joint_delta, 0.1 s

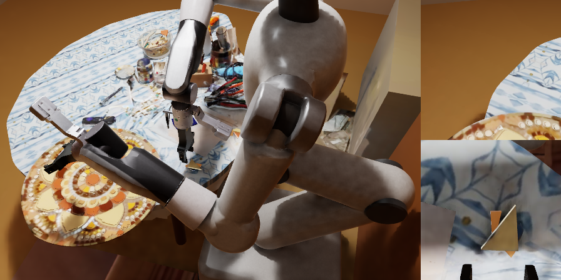R joints 86 11 -117 -100 -6 5 59, 260 29 51, -5 7 -100, 6 100 7, 46. L joints -16 18 7 -103 -27 61 8, 563 227 184, 79 -11 -60, -14 -99 -1, 69. Camera 15 655 924, 17 -62 -77, -97 -26 0

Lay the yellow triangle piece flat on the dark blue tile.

R500491493504484489492501
